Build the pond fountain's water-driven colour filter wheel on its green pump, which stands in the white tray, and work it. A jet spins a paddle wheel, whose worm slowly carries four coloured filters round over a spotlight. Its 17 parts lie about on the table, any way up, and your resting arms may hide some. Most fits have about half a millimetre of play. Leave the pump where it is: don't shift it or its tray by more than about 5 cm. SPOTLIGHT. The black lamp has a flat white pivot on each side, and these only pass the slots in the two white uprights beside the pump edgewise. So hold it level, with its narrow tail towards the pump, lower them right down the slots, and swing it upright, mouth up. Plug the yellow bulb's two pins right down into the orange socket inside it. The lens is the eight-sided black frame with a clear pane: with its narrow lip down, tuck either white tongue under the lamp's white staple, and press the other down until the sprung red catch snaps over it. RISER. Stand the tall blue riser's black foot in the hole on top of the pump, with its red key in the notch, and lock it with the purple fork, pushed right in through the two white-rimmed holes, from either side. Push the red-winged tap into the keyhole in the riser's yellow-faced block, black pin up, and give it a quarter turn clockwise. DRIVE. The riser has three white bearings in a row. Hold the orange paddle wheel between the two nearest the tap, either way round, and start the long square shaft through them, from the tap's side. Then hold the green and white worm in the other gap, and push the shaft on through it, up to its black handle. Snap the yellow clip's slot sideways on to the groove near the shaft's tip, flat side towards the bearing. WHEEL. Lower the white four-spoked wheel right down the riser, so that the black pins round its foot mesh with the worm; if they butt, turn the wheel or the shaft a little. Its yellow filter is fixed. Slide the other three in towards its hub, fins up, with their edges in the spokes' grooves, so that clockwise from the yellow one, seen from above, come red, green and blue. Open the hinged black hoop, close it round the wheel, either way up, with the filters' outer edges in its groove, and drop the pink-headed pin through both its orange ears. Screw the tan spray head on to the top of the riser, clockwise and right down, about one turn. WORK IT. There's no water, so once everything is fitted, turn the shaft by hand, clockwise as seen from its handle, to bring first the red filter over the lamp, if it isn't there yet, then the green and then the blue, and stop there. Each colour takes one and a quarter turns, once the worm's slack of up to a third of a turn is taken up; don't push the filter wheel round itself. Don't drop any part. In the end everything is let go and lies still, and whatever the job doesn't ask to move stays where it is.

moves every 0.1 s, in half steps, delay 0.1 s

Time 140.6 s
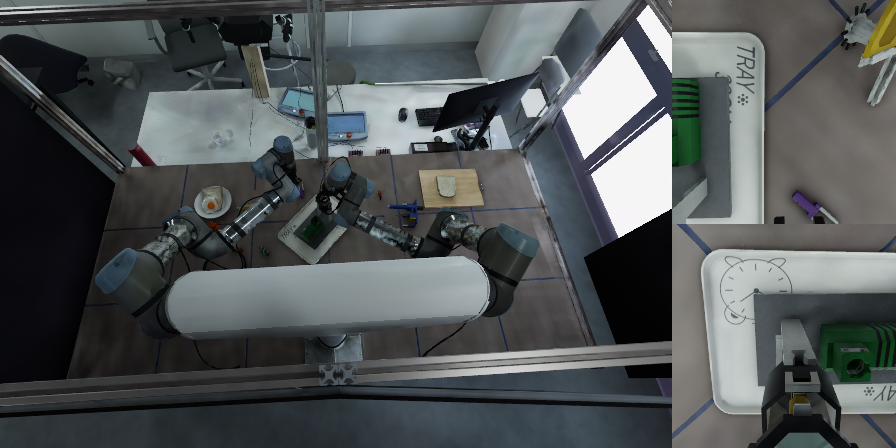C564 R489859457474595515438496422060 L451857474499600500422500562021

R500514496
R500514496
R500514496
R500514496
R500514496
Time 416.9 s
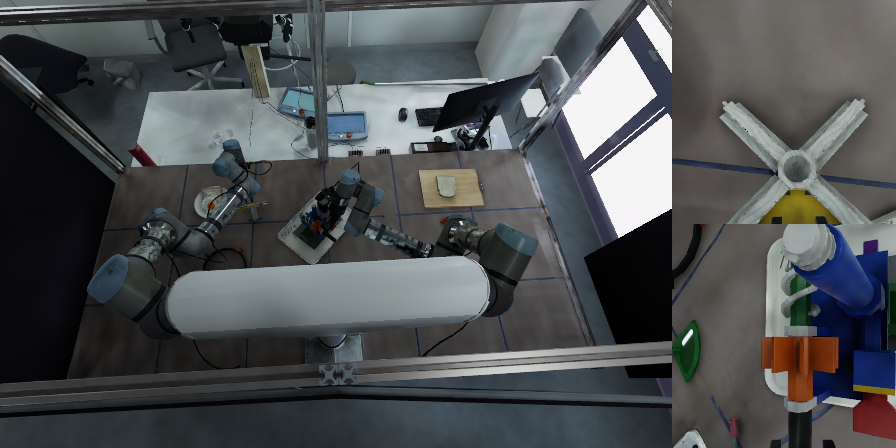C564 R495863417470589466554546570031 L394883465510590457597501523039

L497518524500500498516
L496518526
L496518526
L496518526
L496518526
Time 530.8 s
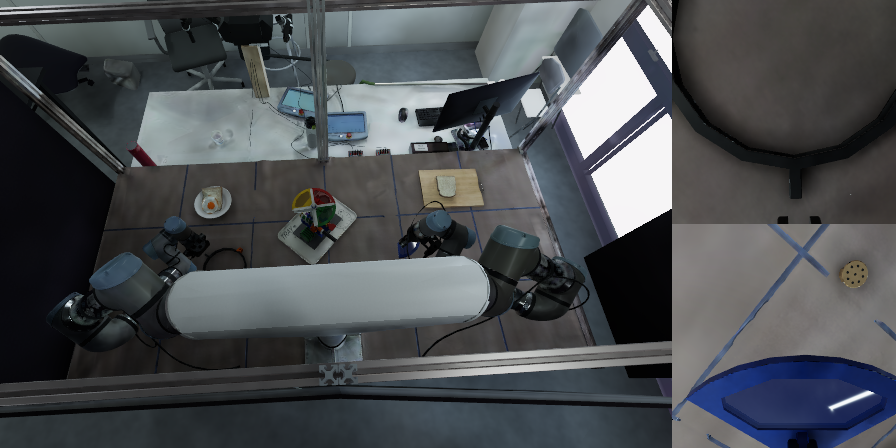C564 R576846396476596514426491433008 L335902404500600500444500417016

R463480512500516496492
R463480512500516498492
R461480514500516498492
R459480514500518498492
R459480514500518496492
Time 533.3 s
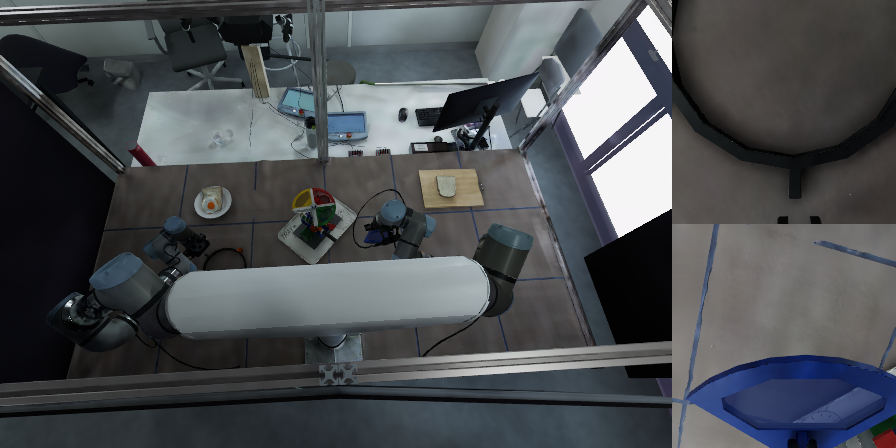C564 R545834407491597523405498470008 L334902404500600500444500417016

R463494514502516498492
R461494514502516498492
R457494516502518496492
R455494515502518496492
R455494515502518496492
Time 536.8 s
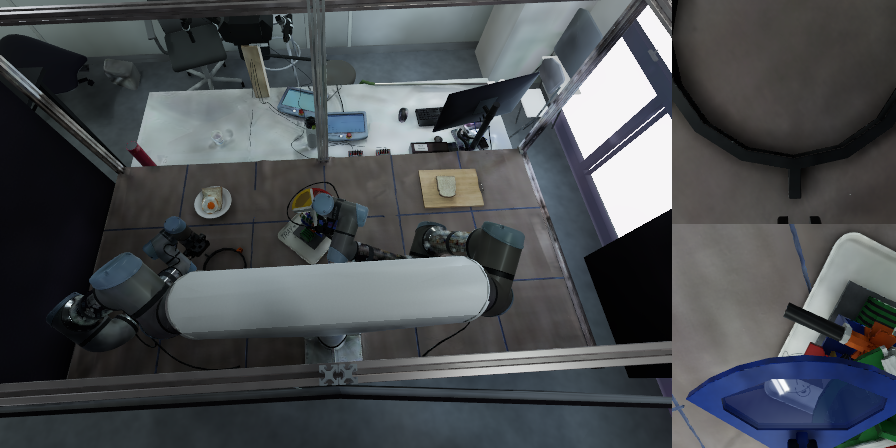C564 R502834422514593534404505527008 L334902404500600500444500417016

R455510515506516498492
R453510515506516498492
R453510515506516500492
R457508514506514500492
R457510514506514500492
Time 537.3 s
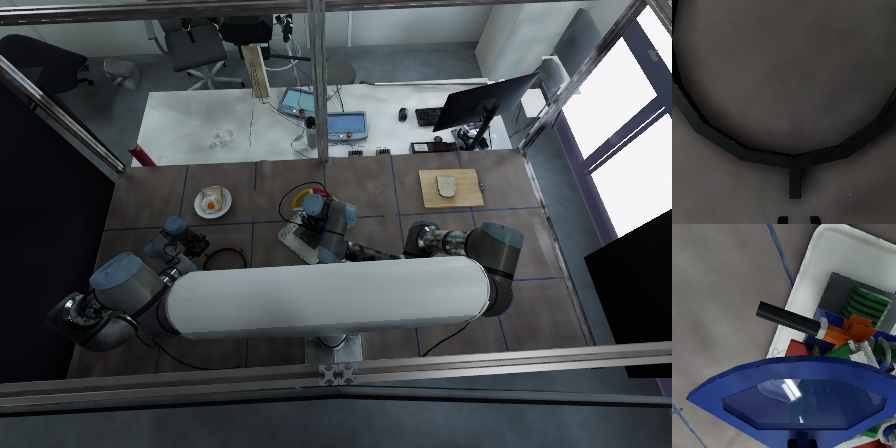C564 R495835425517592535406504535008 L334902404500600500444500417016

R457510514508514500492
R457512516508514498491
R455512515508514498492
R455512515508514498492
R455514515508514500492
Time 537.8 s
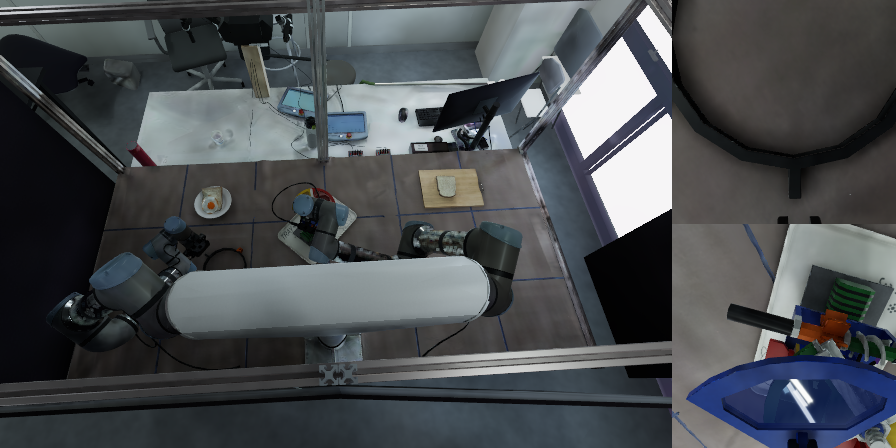C564 R489837427520591537409503541008 L334902404500600500444500417016

R455514515506514500492
R457512514506514500492
R461512512506514500492
R463512512506512500492
R467512510506510500492
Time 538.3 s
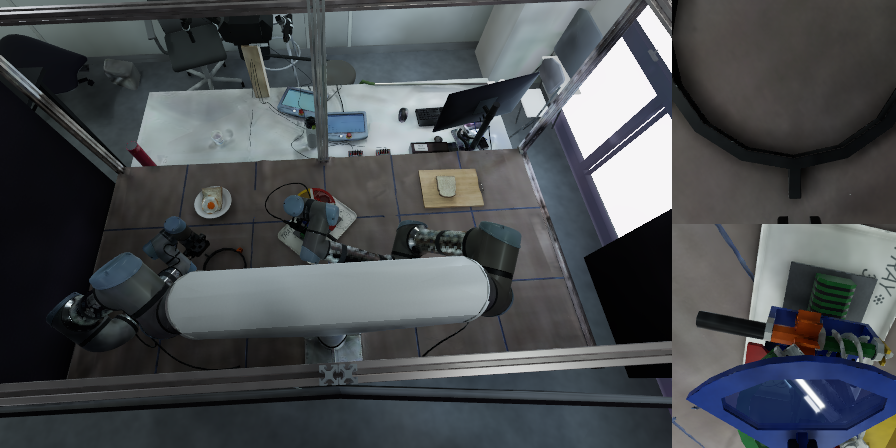C564 R483839429523589539412502548008 L334902404500600500444500417016

R469510510506510500492
R471510508504508500492
R473508508504508500492
R476508507504506500492
R478508507504506500492
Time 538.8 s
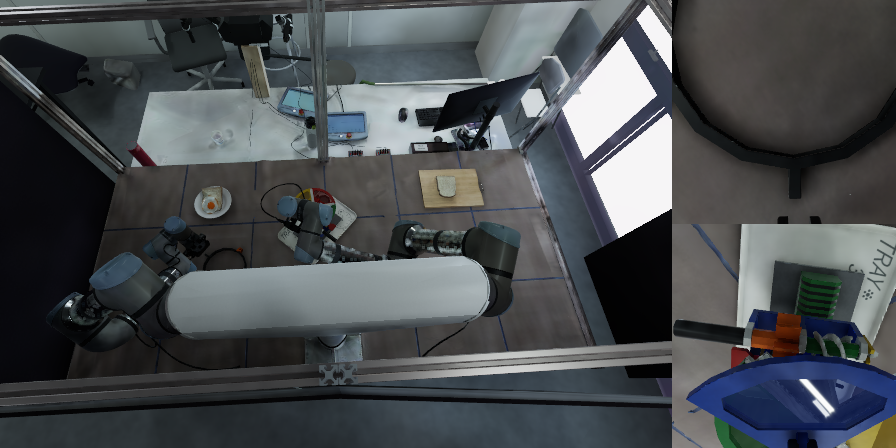C564 R479841430525588540414501552008 L334902404500600500444500417016

R482506505504506500492
R484506505504506500492
R484506505
R486504503
R486504503
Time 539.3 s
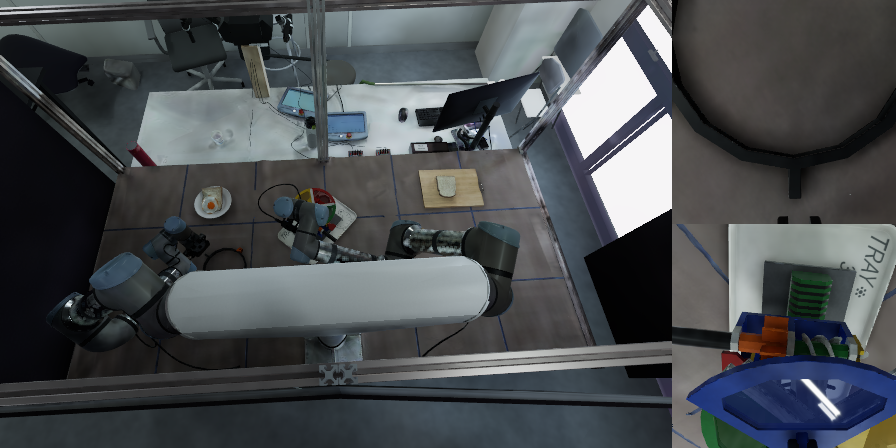C564 R476842431526588541416500554008 L334902404500600500444500417016

R488504503502504500492
R490502503
R490502503
R490502501
R490502501
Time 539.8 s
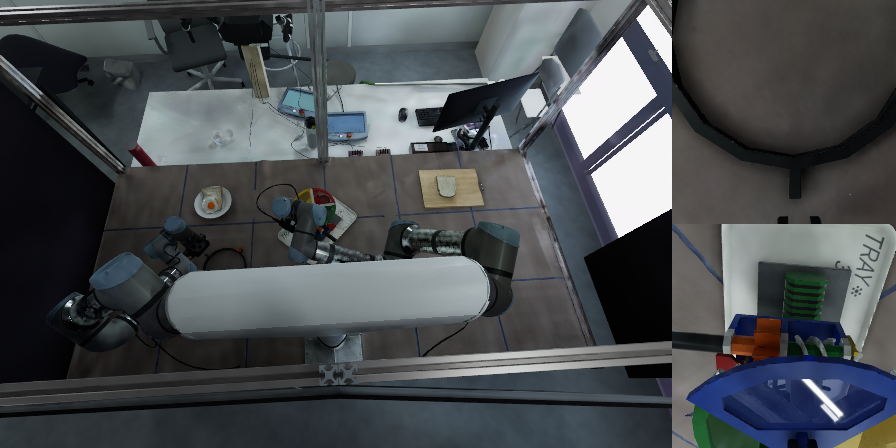C564 R475842432526587541417499555008 L334902404500600500444500417016

R490502501502502500492
R492502502
R492502502
R492502502502504500492
R492502502
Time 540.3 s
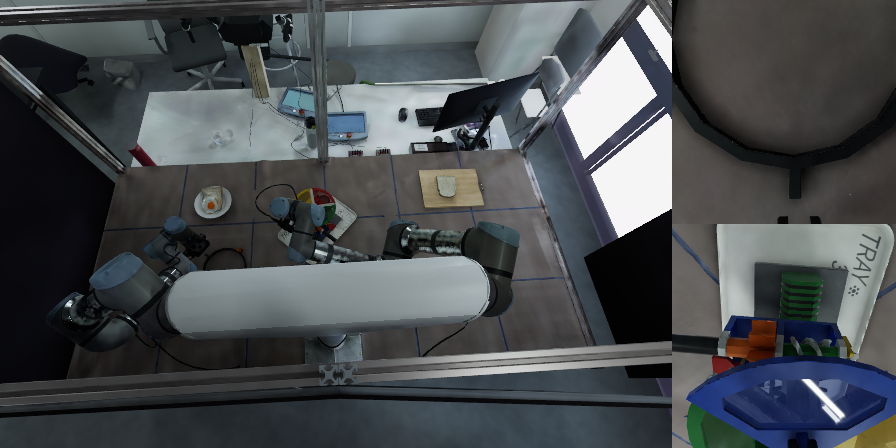C564 R474843432527587541417499556008 L334902404500600500444500417016

R490502503
R492502502
R494502502
R496500500
R496500500
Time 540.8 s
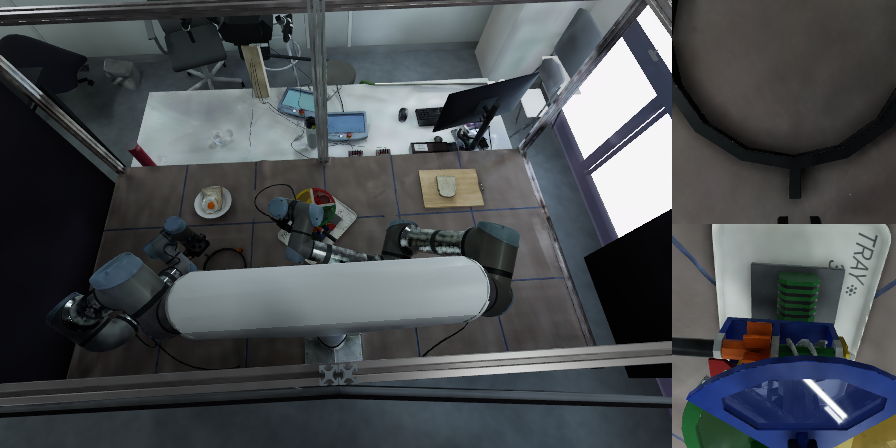C564 R473843432527587541418499557008 L334902404500600500444500417016

hold
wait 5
R500508500
R500514500
R500516500
R502520500
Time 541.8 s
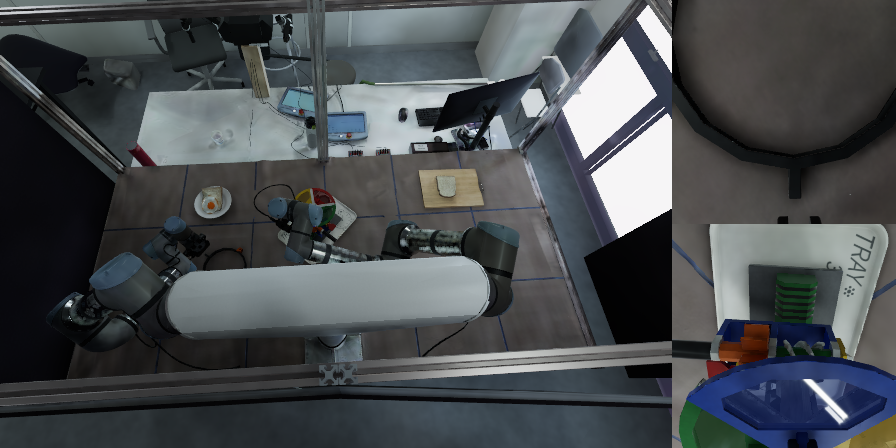C564 R472844432527587542418498557008 L334902404500600500444500417016

R504522502
R504524502
R504522502
R504522500
R504520500
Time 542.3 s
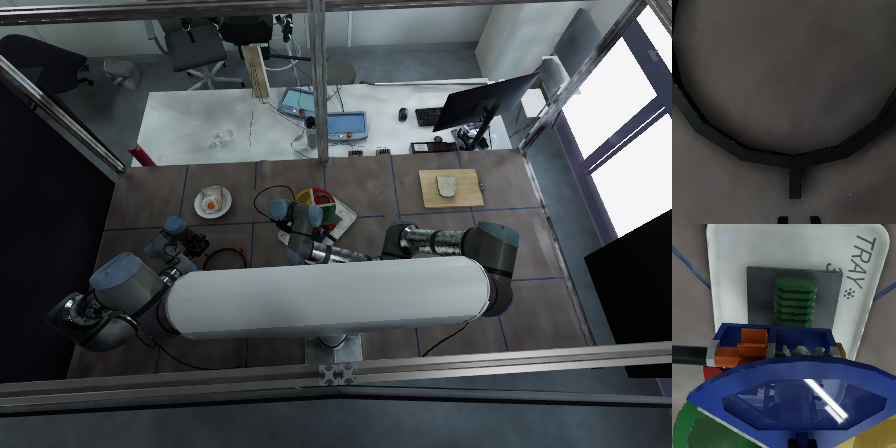C564 R472846432527587542418498557008 L334902404500600500444500417016

R504520500
R504516500
R506514500
R506512500
R506512502
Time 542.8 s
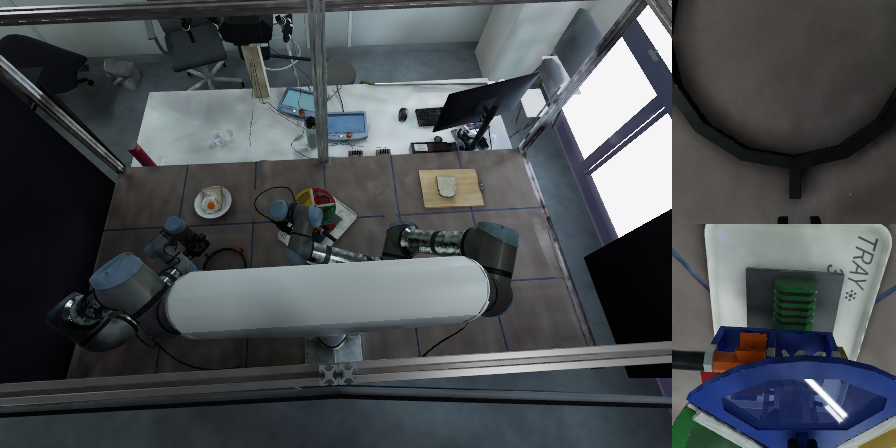C564 R472848432527587542418498557008 L334902404500600500444500417016

R504512502
R506510504
R508508504
R508506504
R508506504
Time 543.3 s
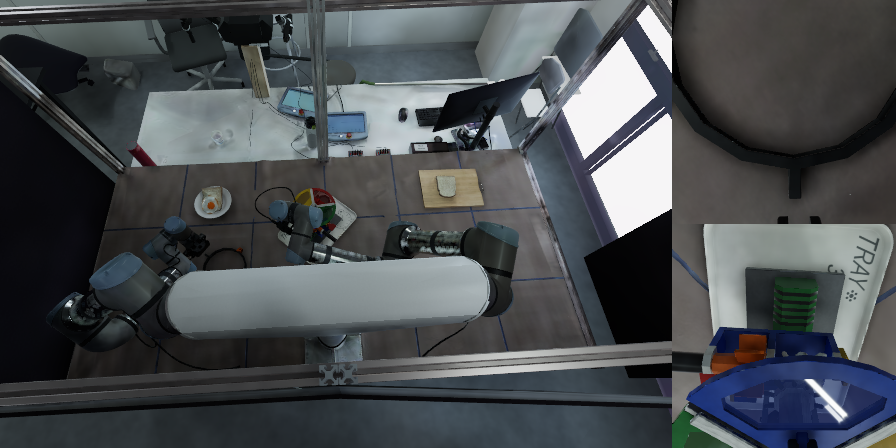C564 R472849432527587542418498557008 L334902404500600500444500417016

R508504506
R508502506
R510502509
R510502509
R508502508
R508502506
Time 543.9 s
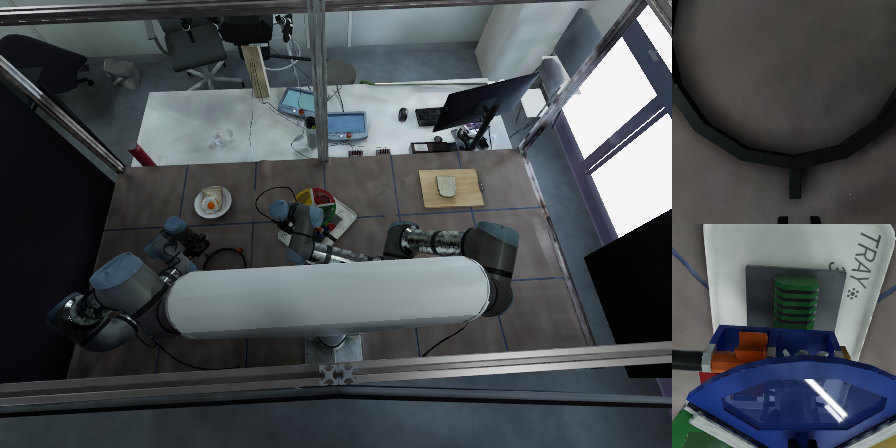C564 R473849433527587542418498557008 L334902404500600500444500417016

R508502506
R508502506
R508502506
R508502506
R508500508
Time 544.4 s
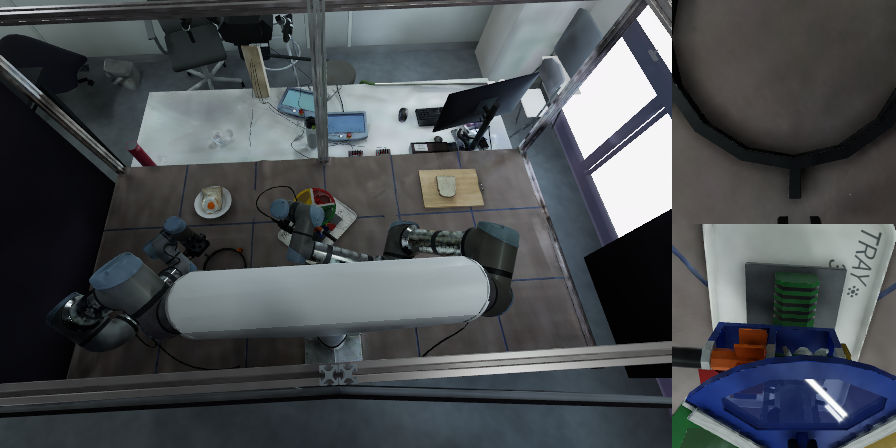C564 R473849434527587542418498557008 L334902404500600500444500417016

R508500506
R506502504
R506502504
R504502502
R504502502
R504502502
R504502502
R504502500
R504502500502500500514
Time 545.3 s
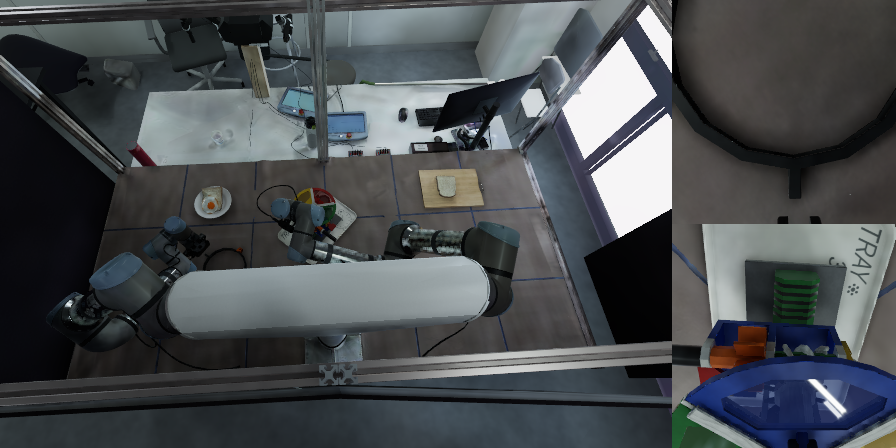C564 R474849435527587542418498557008 L334902404500600500444500417016

R504502500502500500508
R504502500502500500508
R502502500500500498508
hold
hold
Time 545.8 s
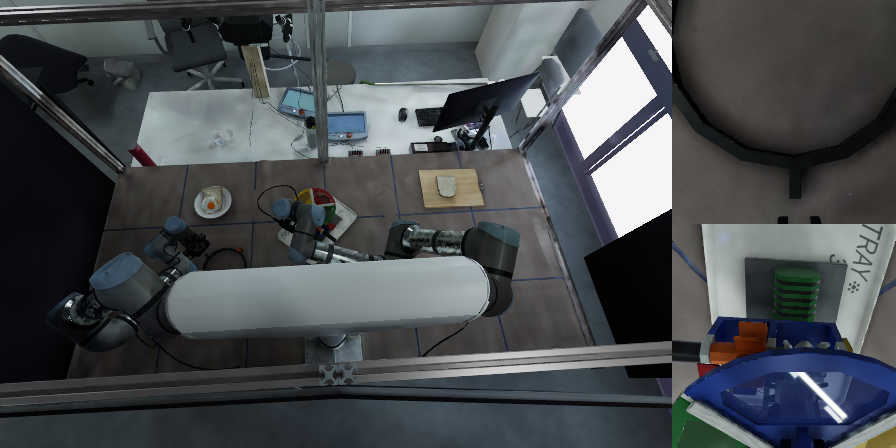C564 R475849435527587542418498557016 L334902404500600500444500417016

hold
hold
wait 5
R496486494
R493470488
R489440481
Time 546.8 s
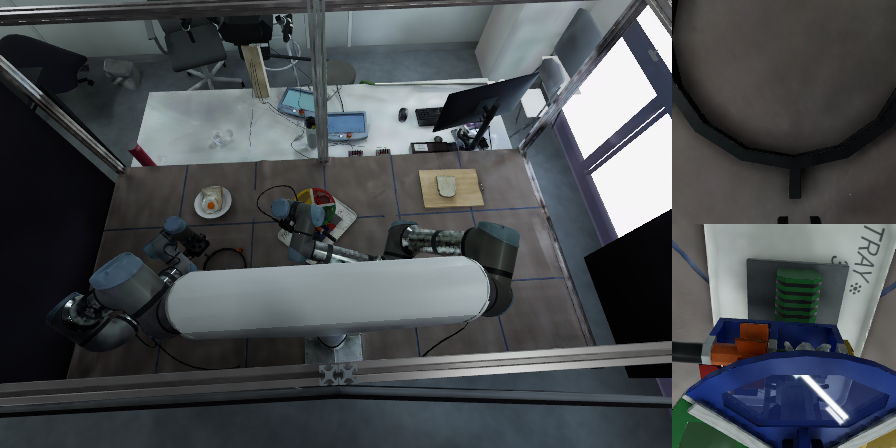C564 R474848434528587542418499557016 L334902404500600500444500417016

R485412479
R489424483
R493442490
R496464494
R500480500
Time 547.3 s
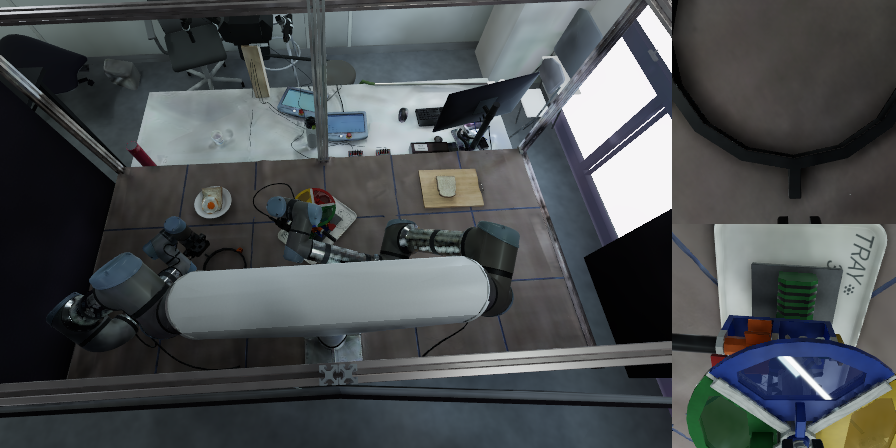C564 R472839431528587542418499557016 L334902404500600500444500417016

R500488502
R502494502
hold
hold
hold
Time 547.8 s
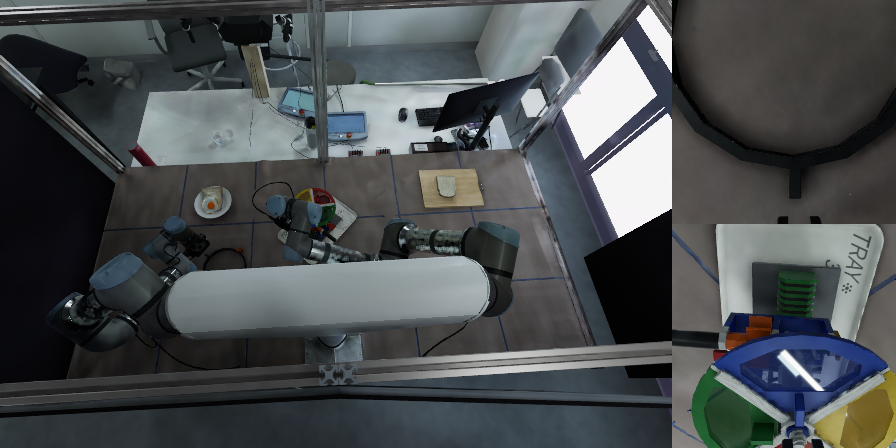C564 R472837432527587542418499557016 L334902404500600500444500417016

R500504502
R500504500
R500504500
R502504500
R502504500
R502504500
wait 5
L502502498500500500515
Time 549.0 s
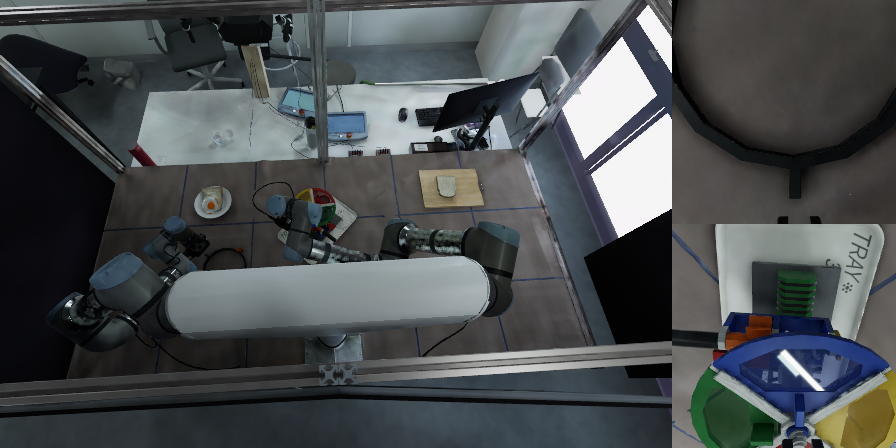C564 R472838432528587542418499557016 L334902404500600500444500417016

L502502498500500500515
L504502496500500500515
L506502496500500500515
L506502494500500500508
L508502494
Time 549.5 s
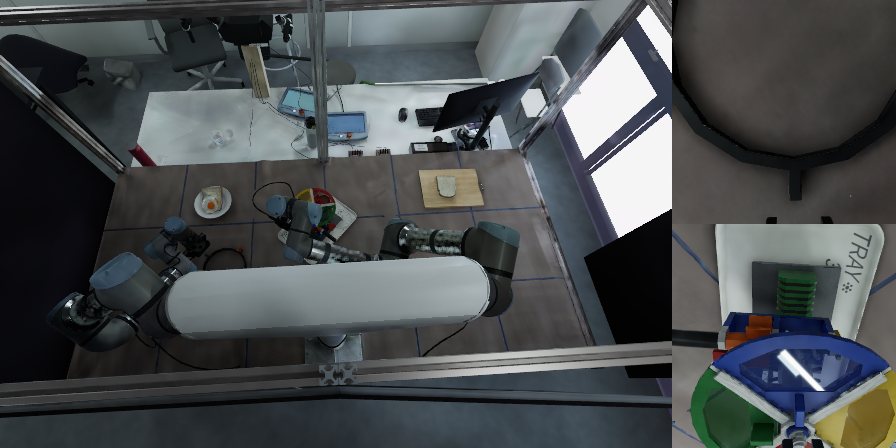C564 R472838432528587542418499557016 L335902404500600500444500417031

L506502494
L508502494
L506502494
L508502494
L506502494
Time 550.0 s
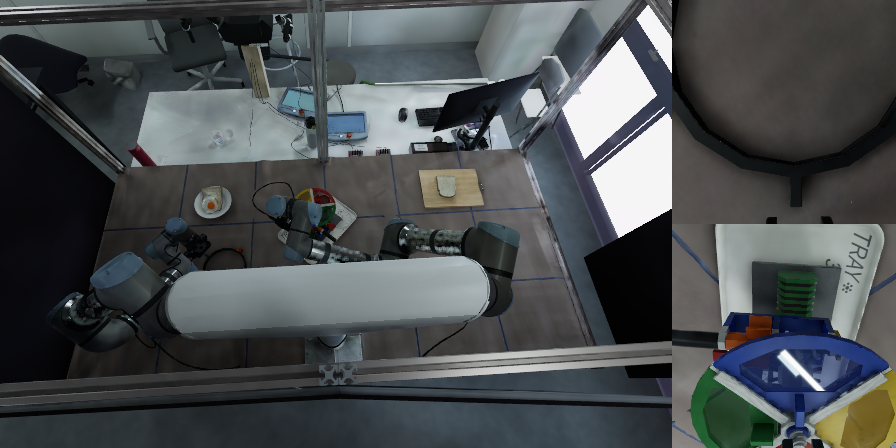C564 R472838432528587542418499557016 L336903403500600500444500417031

L508502494
L506502494
L506502494
L506502494
L508502494
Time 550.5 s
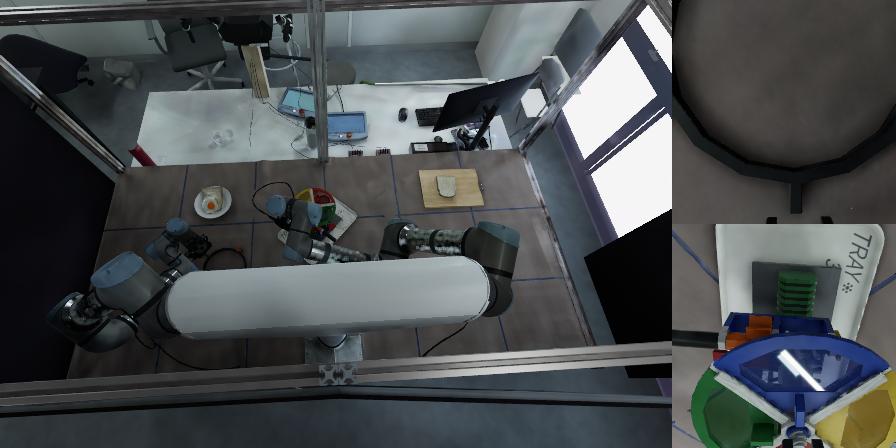C564 R472838432528587542418499557016 L337903402500600500444500417031

L508502494
L508502494
L508502494
L506502494
L506502494
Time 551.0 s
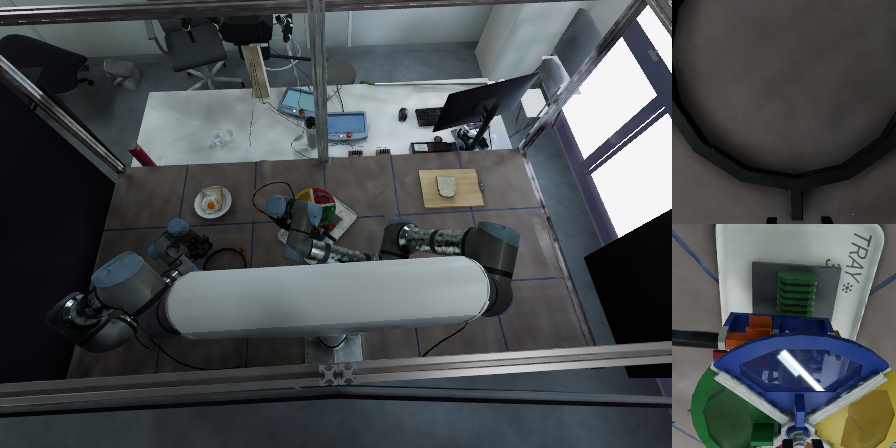C564 R472838432528587542418499557016 L338903402500600500444500417031

L504502494
L504504496
L502506496
L502508498
L500508498
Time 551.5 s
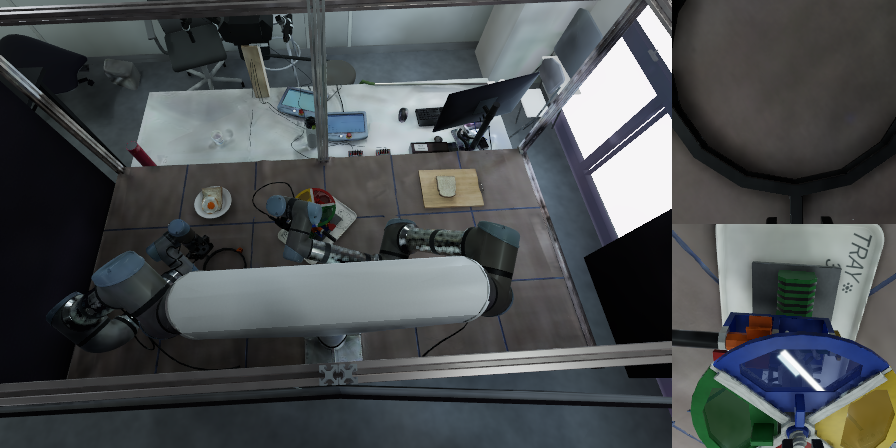C564 R472838432528587542418499557016 L339903401500600500444500417031

L500510498
L500508500
L500508500
L502508500
L502508500
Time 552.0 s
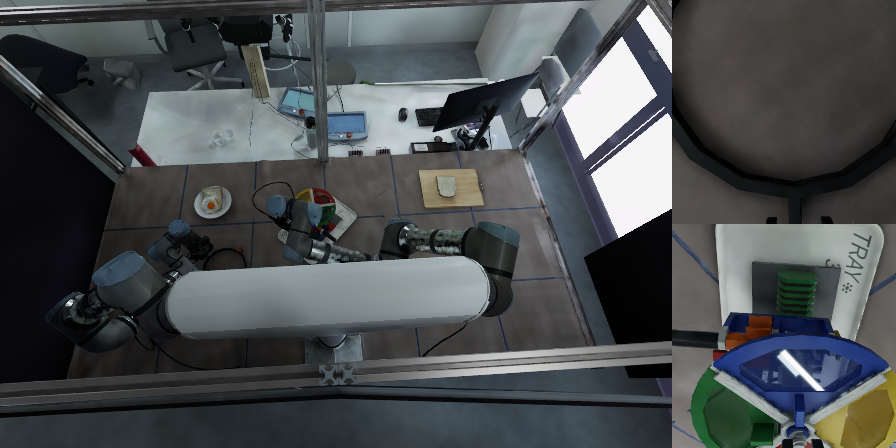C564 R472838432528587542418499557016 L338905401500600500444500417031

L502508500
L502510500
L502510500
L502508502
L502508502
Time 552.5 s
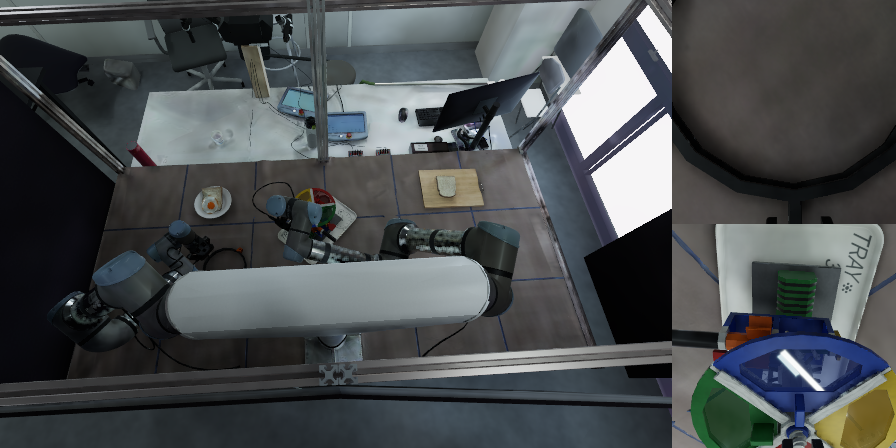C564 R472838432528587542418499557016 L338906401500600500444500417031

L502508502
L502508500
L502508500
L502510500
L502510500
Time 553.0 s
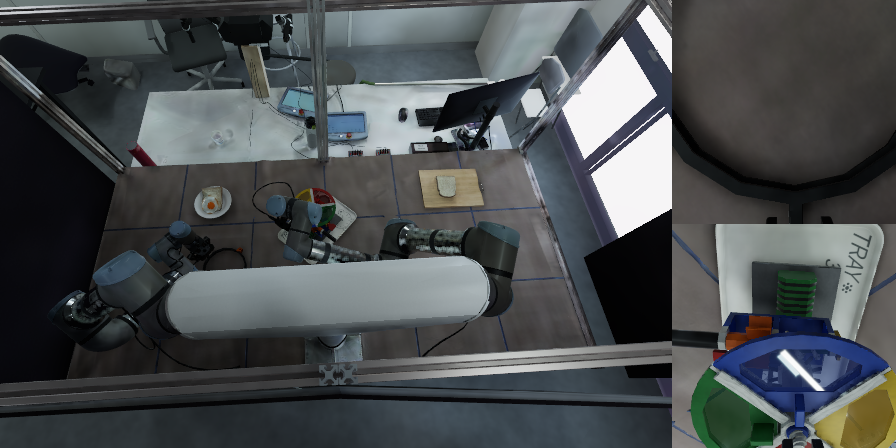C564 R472838432528587542418499557016 L339907401500600500444500417031

L502508500
L502508500
L502508500
L502508500
L502508500
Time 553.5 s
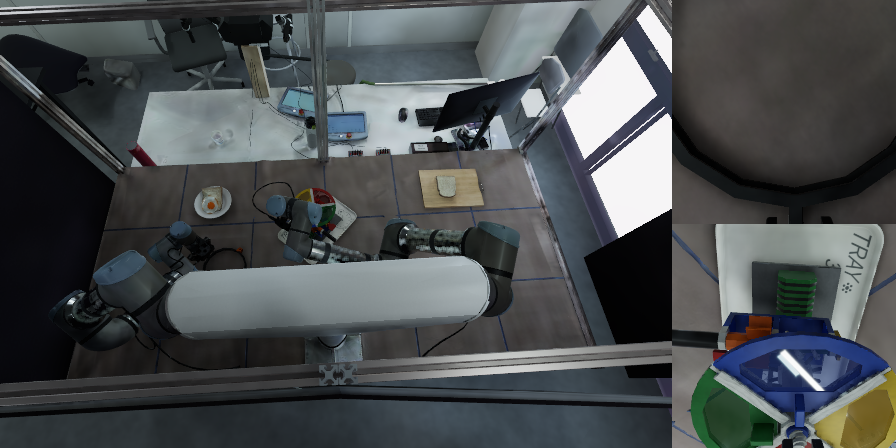C564 R472838432528587542418499557016 L339908401500600500444500417031

L502510502
L502510502
L502508502
L502508500500500498485
L502508500500500498485
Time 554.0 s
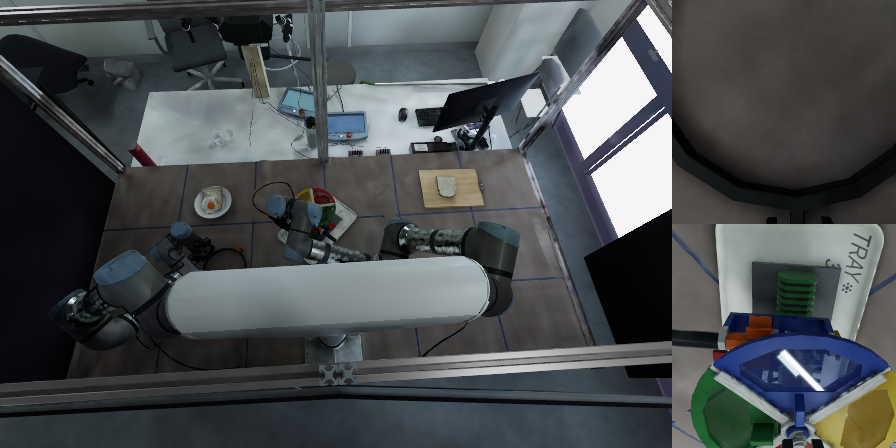C564 R472838432528587542418499557016 L339909401500600500444500417031

L502508500500500498485
L502508500
L502510500500500500492
L502510500
L502508500
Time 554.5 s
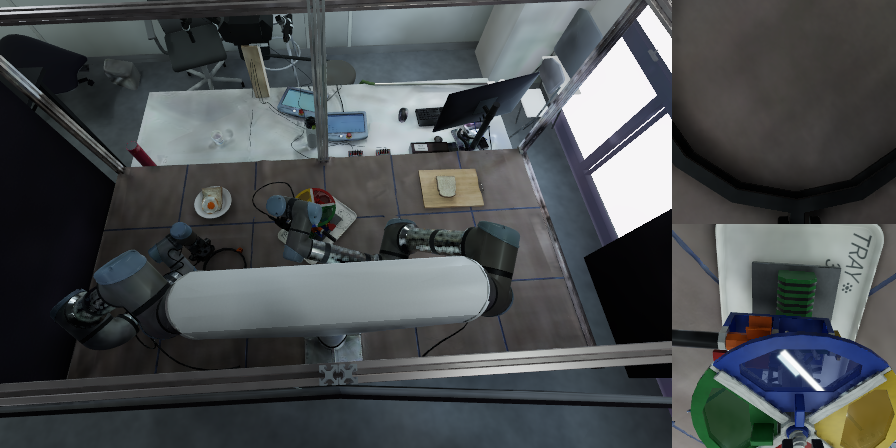C564 R472838432528587542418499557016 L339910401501600500445500417016

L502508500
L502508500
L502508500
L502506500
L502506500
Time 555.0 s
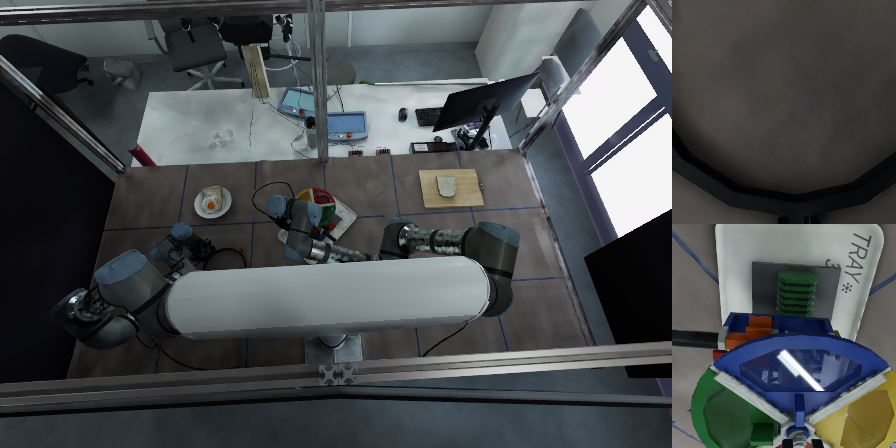C564 R472838432528587542418499557016 L339912401501600500445500417016

L502506500
L502504500
hold
hold
hold
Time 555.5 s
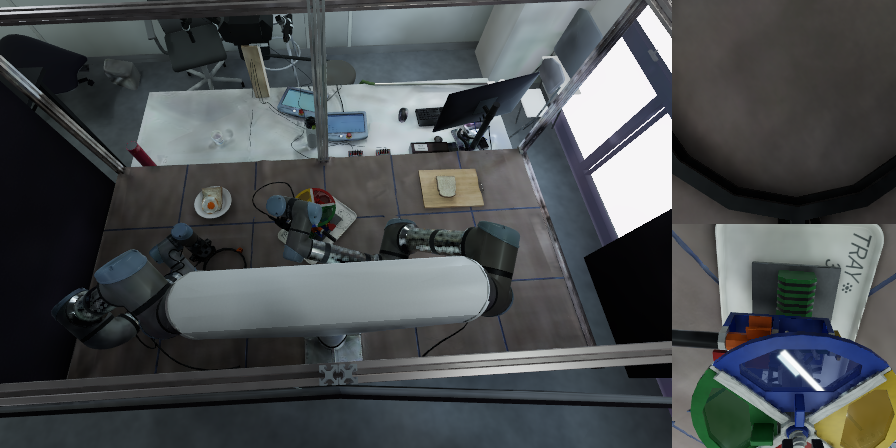C564 R472838432528587542418499557016 L339912401501600500445500417016

hold
L500500500500500500485
L500500500500500500485
L500500500500500500485
hold
L500500500500500500490
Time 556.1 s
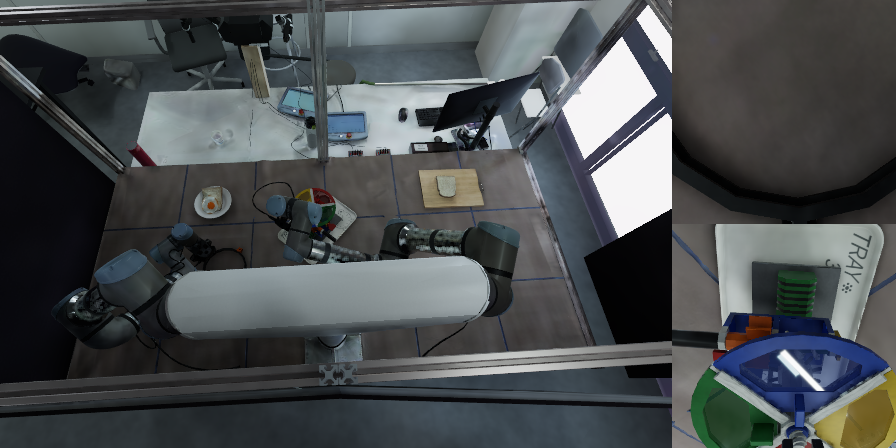C564 R472838432528587542418499557016 L339912401501600500445500417011

L500500500500500500490
L500500500500500500490
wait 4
L500482500
L500464500
L498428500
L496396500
L496410500
L496432498
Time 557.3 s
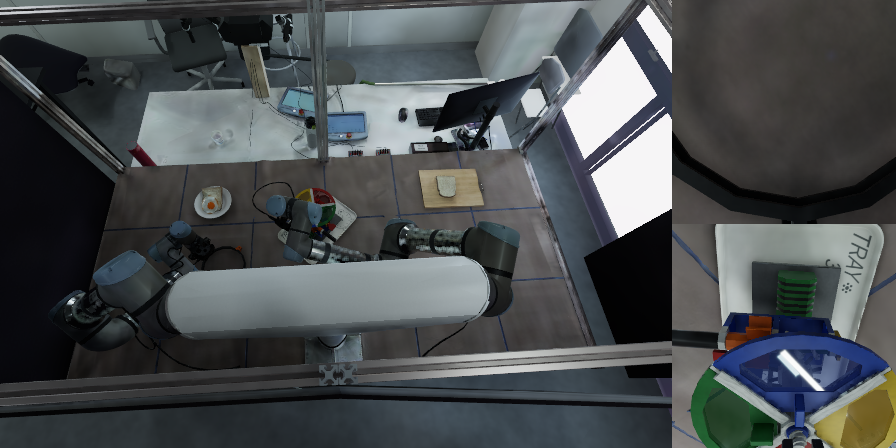C564 R472838432528587542418499557016 L339902401501600500444500417011

L498460498
L498478498
L498490498
L498494498
L498498498
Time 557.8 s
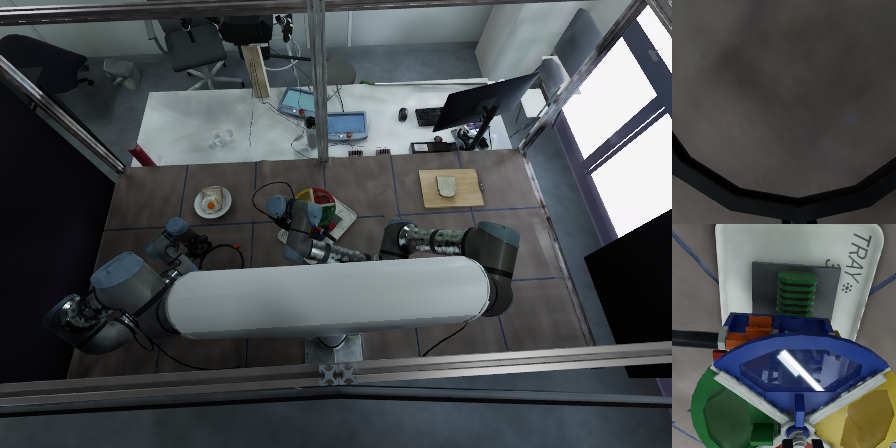C564 R472838432528587542418499557016 L339899401501600500444500417011

hold
hold
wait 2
R500500500500502500511 L500496502
R500500500500502502511 L500492502
R500500500500506502511 L502482502
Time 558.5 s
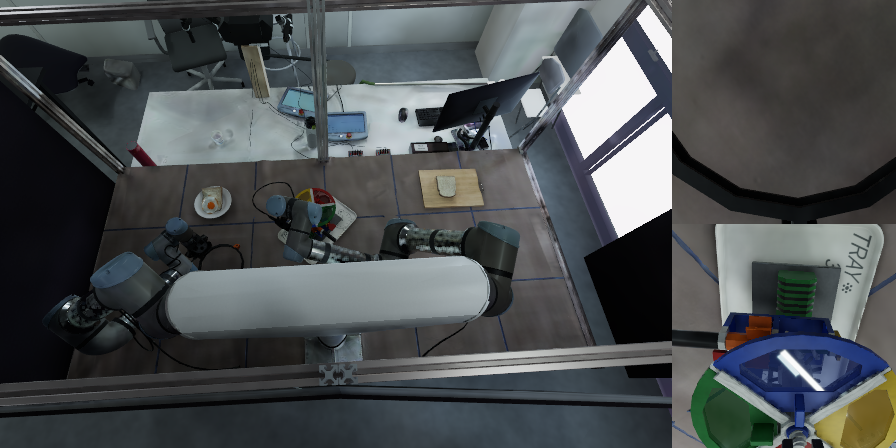C564 R472838432528587542418499557016 L339898401501600500445500417011

R500498500498508504511 L504472502
R502498500498512506505 L506464502
R504496502498516508500 L508458504
R506496502498514506500 L508462504
R508494502498516506500 L510460505
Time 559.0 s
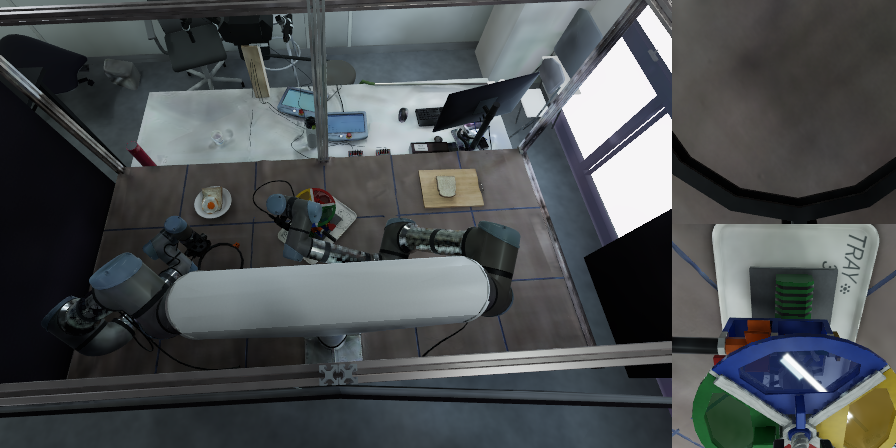C564 R473838432527588539422497562027 L339893401501600500445500417011

R508494502498516508500 L512460505
R510492501498518508500 L514456505
R508494500498516506500 L512464505
R510492501498516508500 L514462505500498500490
R512490501498516508500 L514462507
